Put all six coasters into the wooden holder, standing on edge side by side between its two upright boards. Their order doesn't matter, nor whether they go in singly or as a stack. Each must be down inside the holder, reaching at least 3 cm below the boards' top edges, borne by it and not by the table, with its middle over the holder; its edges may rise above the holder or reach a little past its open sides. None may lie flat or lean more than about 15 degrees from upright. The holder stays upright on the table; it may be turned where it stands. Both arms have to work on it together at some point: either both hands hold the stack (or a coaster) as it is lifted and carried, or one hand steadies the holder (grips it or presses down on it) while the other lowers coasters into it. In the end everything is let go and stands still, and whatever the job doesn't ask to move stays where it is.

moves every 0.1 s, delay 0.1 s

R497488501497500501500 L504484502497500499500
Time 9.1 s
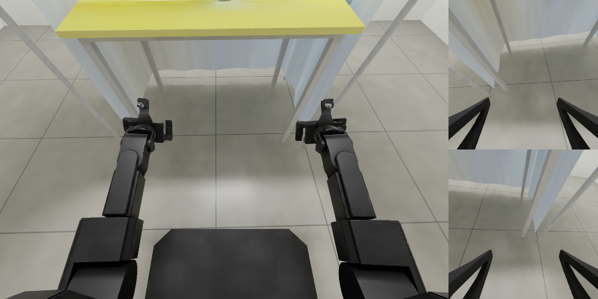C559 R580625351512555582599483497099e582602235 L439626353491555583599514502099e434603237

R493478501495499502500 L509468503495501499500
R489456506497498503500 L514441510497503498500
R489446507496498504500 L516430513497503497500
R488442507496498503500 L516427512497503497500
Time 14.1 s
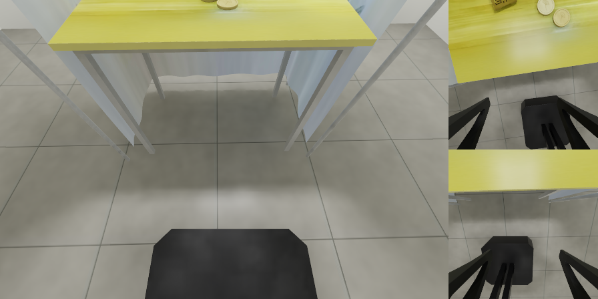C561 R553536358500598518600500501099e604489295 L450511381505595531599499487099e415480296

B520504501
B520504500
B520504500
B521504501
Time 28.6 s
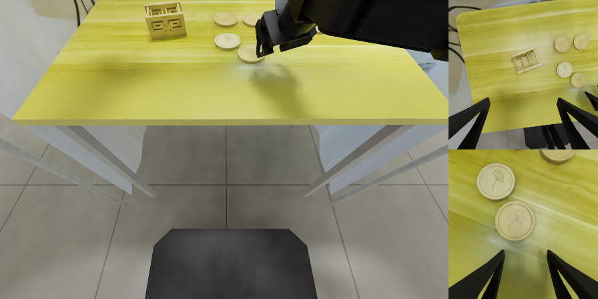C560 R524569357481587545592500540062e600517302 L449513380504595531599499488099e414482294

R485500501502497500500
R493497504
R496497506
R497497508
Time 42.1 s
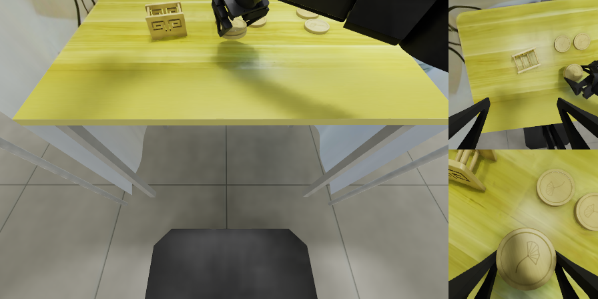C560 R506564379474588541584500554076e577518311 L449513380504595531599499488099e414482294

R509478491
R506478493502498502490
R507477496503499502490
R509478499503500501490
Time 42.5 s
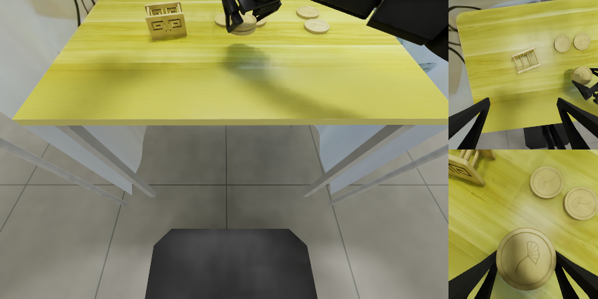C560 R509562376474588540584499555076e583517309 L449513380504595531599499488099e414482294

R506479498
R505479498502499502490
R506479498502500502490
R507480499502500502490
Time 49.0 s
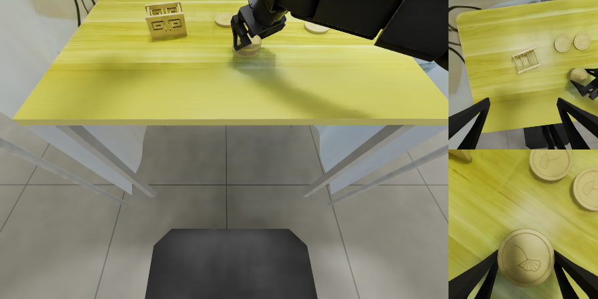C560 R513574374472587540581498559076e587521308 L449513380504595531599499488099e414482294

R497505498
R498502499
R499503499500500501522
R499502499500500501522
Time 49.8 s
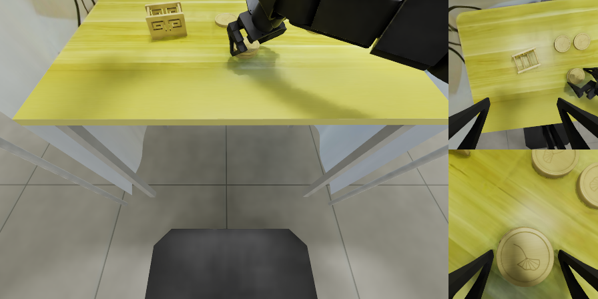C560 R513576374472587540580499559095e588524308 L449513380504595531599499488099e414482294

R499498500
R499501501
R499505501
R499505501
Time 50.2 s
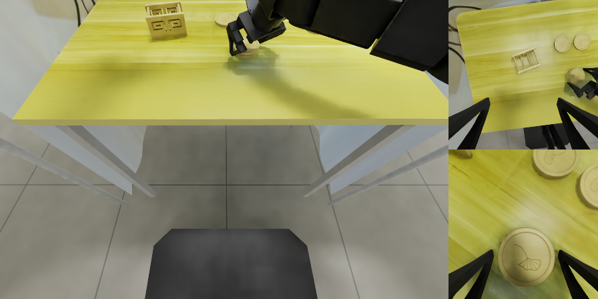C560 R512577373471587540580499559095e588524308 L449513380504595531599499488099e414482294

R499505501
R498504501
R498505501
R499505501
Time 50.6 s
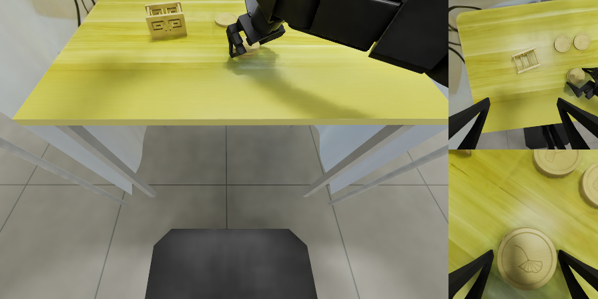C560 R512577374471587540580499559095e588525308 L449513380504595531599499488099e414482294

R500505501
R500506501
R500506501499500500467
R501505501499500500467
R503504501499501500480
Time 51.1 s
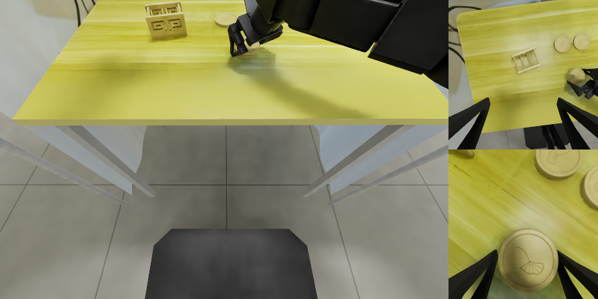C560 R512577374469586541580500560076e588525308 L449513380504595531599499488099e414482294

R503504501499501499487
R503503501499501499487
R503503501500501500487
R502503501
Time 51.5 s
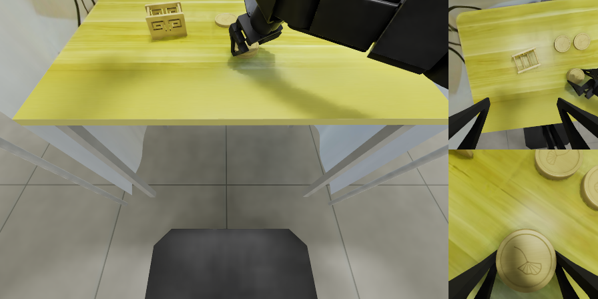C560 R512577374470586541580500560076e587525308 L449513380504595531599499488099e414482294

R502504500
R501504499
R501504499
R501504499
R502504499
R501504499
R501504499
R501504499
R501504499
R501504499
R501504499
R501504499
R501488499
R501473499
R502455505501494500490
R502440510503488501490
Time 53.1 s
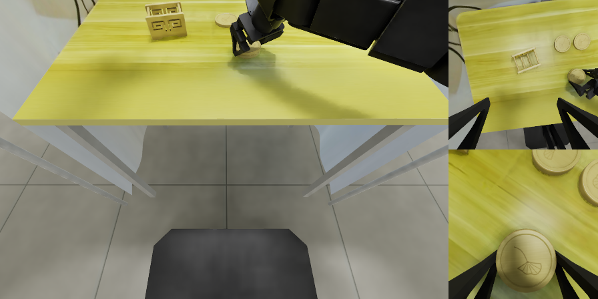C560 R512575372470589536578501563076e588523308 L449513380504595531599499488099e414482294

R506449515505495502490
R505469511504501502490e505491498
R500487501
R495491499502498502490
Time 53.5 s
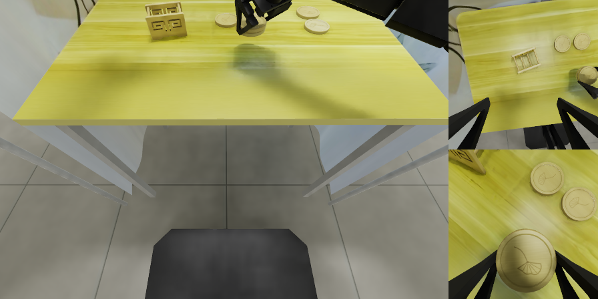C560 R514564376469588537576499565076e589518307 L449513380504595531599499488099e414482294

R496489500502498502490
R496488500
R497490500
R497492499
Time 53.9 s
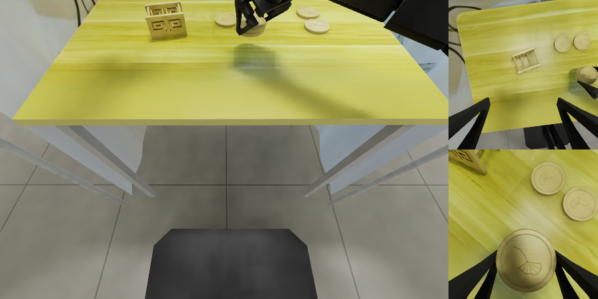C560 R514564376468587537576500566076e589518307 L449513380504595531599499488099e414482294

R498494500
R498494500
R499495500
R500496500
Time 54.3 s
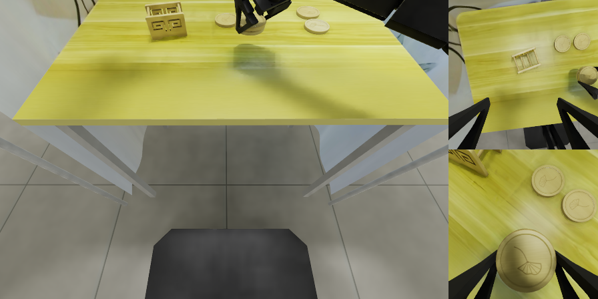C560 R514562376468587537575500566076e589518307 L449513380504595531599499488099e414482294

R500499500
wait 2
B506502500
B511503500
B516504500
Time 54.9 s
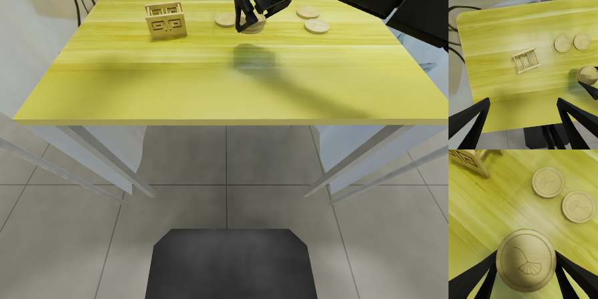C560 R513562377468587537575500566076e589518309 L449513380504595531599499488099e414482296

B519504500
B520504500
B520504500
B520505500
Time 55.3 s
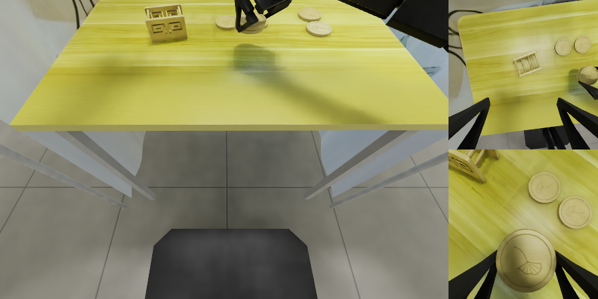C560 R517559381467587537575500567076e592515312 L452510384504595531599499488099e417479298

B520505500
B520505500
B520505500
B519505500
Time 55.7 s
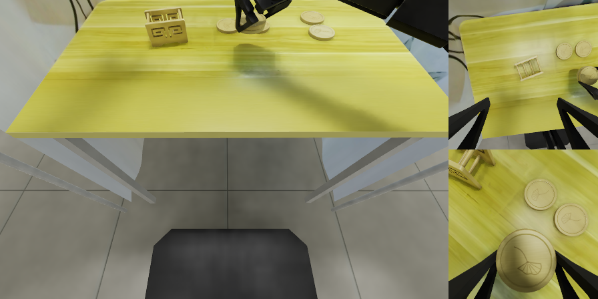C561 R510564376468587538576500565076e585520306 L445515380505595531599499487099e410484295

B519505500
B519504500
B519504500
B520504500
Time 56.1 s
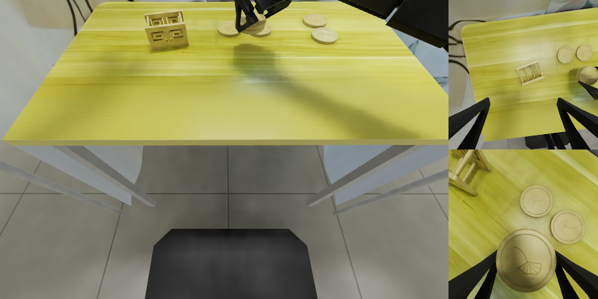C560 R515558379468587538576500565076e589514310 L450508384505595531599499487099e414478299

B520505500
B520505500
B520505500
B520505500
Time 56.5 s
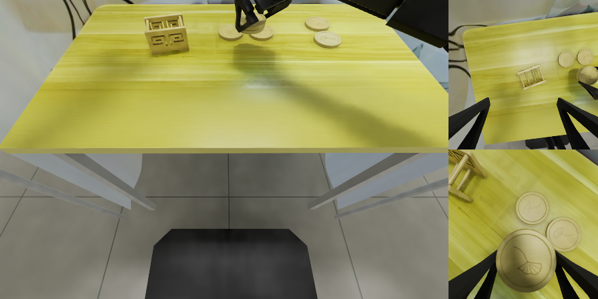C560 R521560379468587538576500565076e595516310 L456511383505595531599499487099e420480299

B519505500
B519505500
B519504500
B515503501
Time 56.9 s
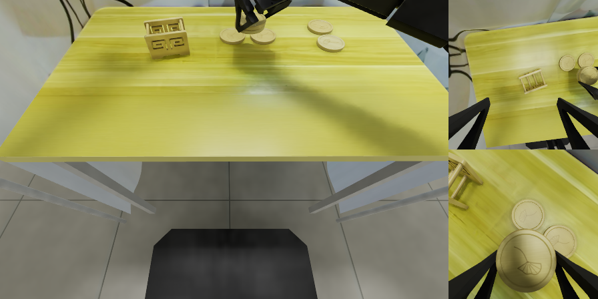C560 R514563380467587537575500567076e590519312 L450514384504595531599499488099e415483298

B510503500
B506502500
hold
hold
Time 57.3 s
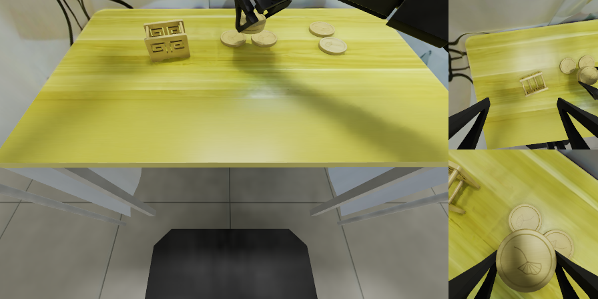C561 R515561374468587538575500566076e590517305 L451512378505595531599499487099e415481294

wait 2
R504508499500495500490
R509516499500490500490
R510521506499494500490
R507523511
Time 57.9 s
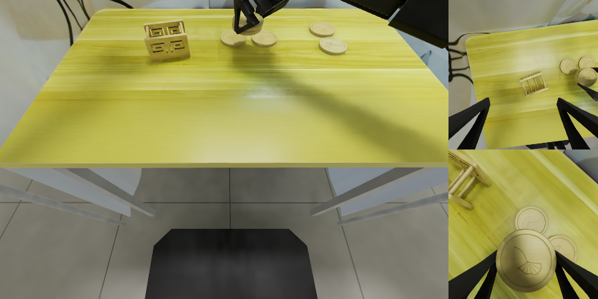C560 R515564378462586535567499575076e591519309 L450513381504595531599499488099e415482295

R499521509498500499490
R493516505498498499490
R492514504
R495513505
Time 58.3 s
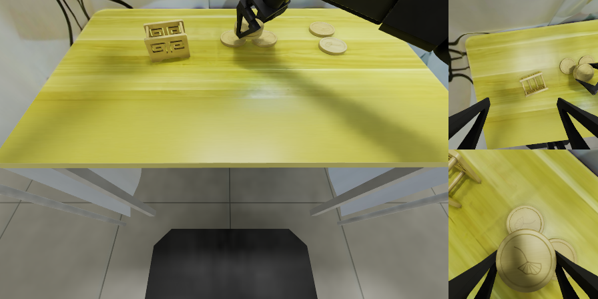C560 R514567381461586534565500576076e589520310 L450513381504595531599499488099e415482295

R496513504
R496513503
R495513503
R497512502
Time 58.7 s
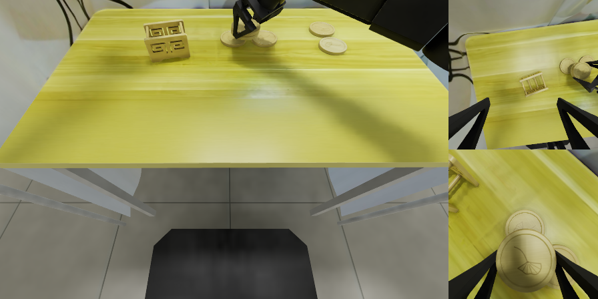C560 R512569383461586533566500575076e586520311 L450513381504595531599499488099e415482295

R498510500
R500509499
R500509499
R500509499
R500509499
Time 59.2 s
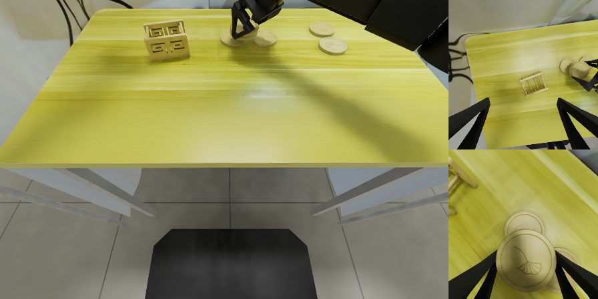C560 R512569383462586533566500575076e585521311 L450513381504595531599499488099e415482295

R499507498
R499503499
hold
hold
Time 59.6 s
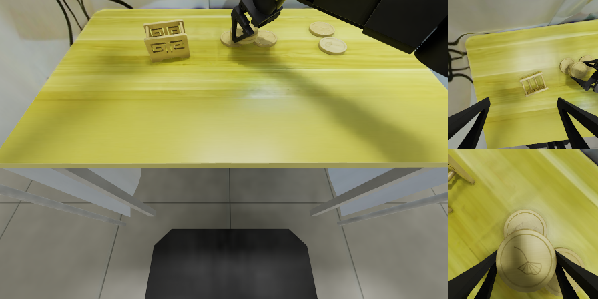C560 R511571382462587533566500575076e583521312 L450513381504595531599499488099e415482295

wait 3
R491500508
R484500514501499499490
R484499514
R491501512
R497501513
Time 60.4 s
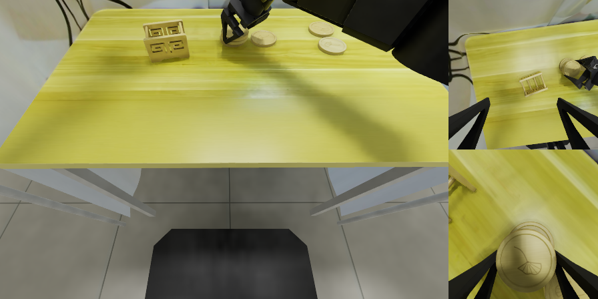C560 R504573386462587532564500577076e576522313 L450513380504595531599499488099e415482295

R500500510
R500502505
R501503502
R502505501
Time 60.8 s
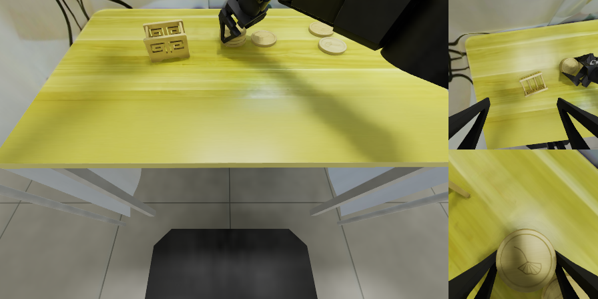C560 R504574388462587533565499576076e573522314 L450513381504595531599499488099e415482295

R502505500
R502505500499501500521
R502505500499501500521
R502504499499500500516
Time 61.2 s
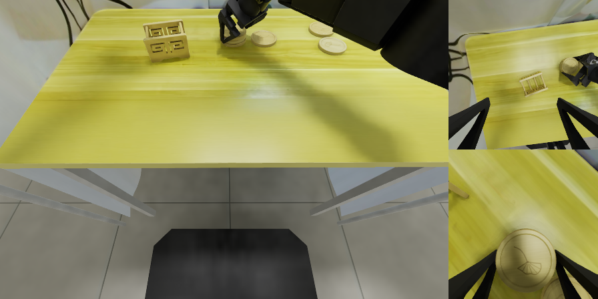C560 R504575388462587533565499576094e573522314 L450513381504595531599499488099e415482295

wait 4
R501501500
R501503500
R501505501
R501507500
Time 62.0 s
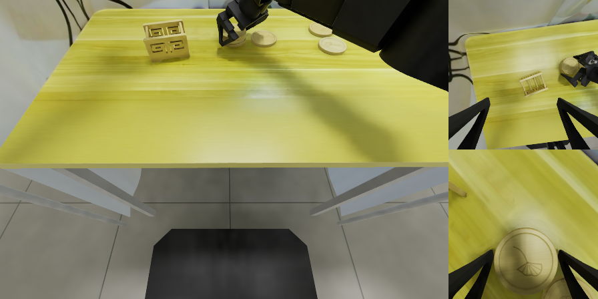C560 R505576388462587533565500576095e573522314 L450513381504595531599499488099e415482295

R500506500
R499504499
R499504499
R499504499
R499505499500500499467
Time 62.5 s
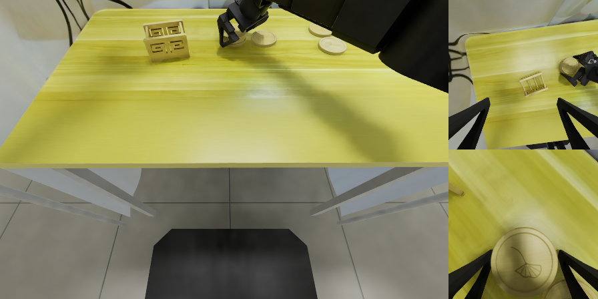C560 R504577389462586533565500576089e573523314 L450513381504595531599499488099e415482295

R499504499500500499467
R501504499499500499480
R501504499499500500488
R502504500499501500488
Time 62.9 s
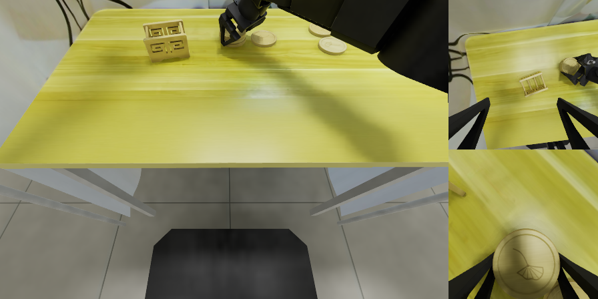C560 R504577388462586533565500576076e573523314 L450513381504595531599499488099e415482295

R502504500499501500488
R501504500
R501504500
R501504500
R501504500
R502504500
R502504500
R502504500
R502504500
R502504500
R502504500
R502504500
R502504500
R502504500
R503488500
R505473500
R515469494501505500490
R525468489503509501490
R522470486504506502490
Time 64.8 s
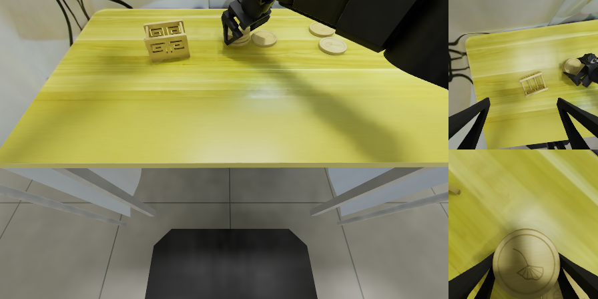C560 R513574386469589535574499568076e580522312 L449513380504595531599499489099e415482295

R518473484504506503490
R519477481503507502490
R516480480503505502490e531505487
R522483482503507502490e532507486
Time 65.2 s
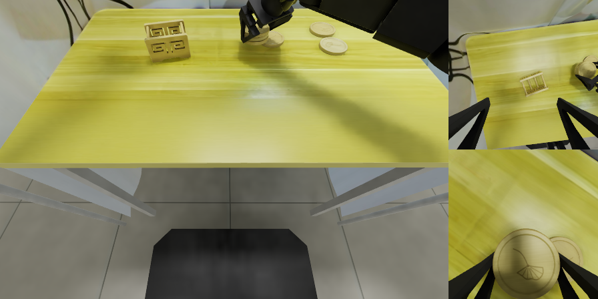C560 R522571381474588540581498558076e591522308 L450513381504595531599499488099e415482295

R520485481502508504490
R518483482502506502490
R510481489503503502490
R505487498503502502490
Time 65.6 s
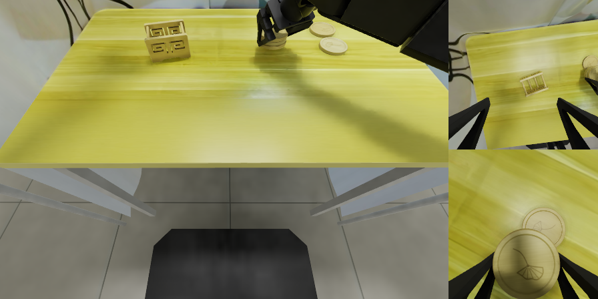C560 R532570375478588542588499547076e600525305 L450513381504595531599499488099e415482295

R505492504503503502490
R507494507503504501490
R505491505502503501490
R501490507
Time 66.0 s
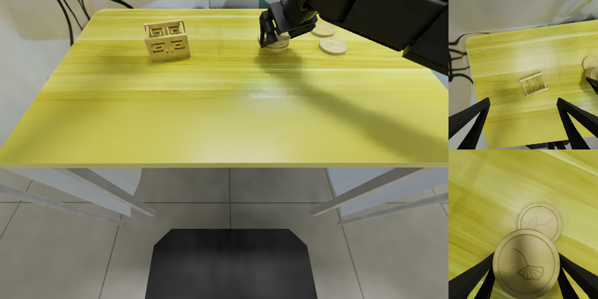C560 R533572376480588543590499544076e600526304 L450513381504595531599499488099e415482295

R497491508
R496492509
R492492507502499502490
R490493506502499502490
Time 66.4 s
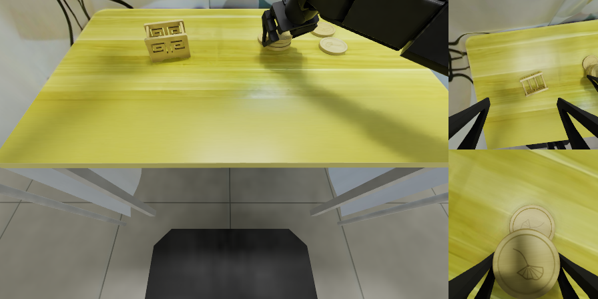C560 R533573378481588544591499542076e599526305 L450513381504595531599499488099e415482295

R493493506
R495491505
R496489503
R496488502
